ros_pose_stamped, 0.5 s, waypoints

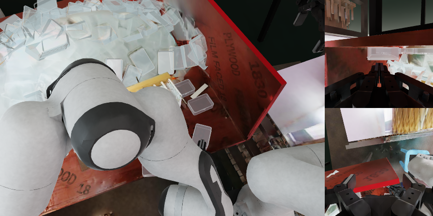R 287 -416 431, -1 0 -100, -100 -1 1, 85. L 219 -180 44, 87 -46 -18, 47 88 0, 1. Camera -111 29 900, 50 -11 -86, -22 -98 0
right_pose: {position: {x: 0.2866, y: -0.4155, z: 0.4311}, orientation: {x: 0.709, y: -0.705, z: -0.006, w: 0.002}}
right_gripper: {position: 0.0849}
left_pose: {position: {x: 0.2187, y: -0.1803, z: 0.0440}, orientation: {x: 0.185, y: 0.746, z: -0.156, w: 0.621}}
left_gripper: {position: 0.0014}

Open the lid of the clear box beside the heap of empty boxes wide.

right_pose: {position: {x: 0.2865, y: -0.4157, z: 0.4311}, orientation: {x: 0.709, y: -0.705, z: -0.006, w: 0.002}}
left_pose: {position: {x: 0.2235, y: -0.1751, z: 0.0417}, orientation: {x: 0.194, y: 0.741, z: -0.163, w: 0.622}}
left_gripper: {position: 0.0555}
